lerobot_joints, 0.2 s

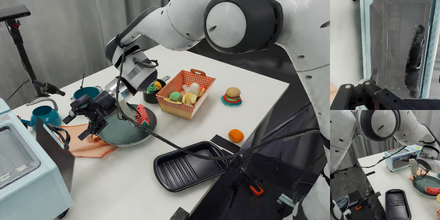R joints -12 41 1 -97 80 105 -46, 693 110 160, 22 93 -30, 6 29 96, 88. Camera 182 399 642, 41 -68 -61, -86 -51 0
{"j1.pos": -11.7, "j2.pos": 40.8, "j3.pos": 1.5, "j4.pos": -96.5, "j5.pos": 80.1, "j6.pos": 105.1, "j7.pos": -46.2, "grip.pos": 100}

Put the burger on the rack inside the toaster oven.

{"j1.pos": -11.5, "j2.pos": 40.5, "j3.pos": 1.6, "j4.pos": -96.7, "j5.pos": 80.0, "j6.pos": 105.4, "j7.pos": -45.8, "grip.pos": 100}
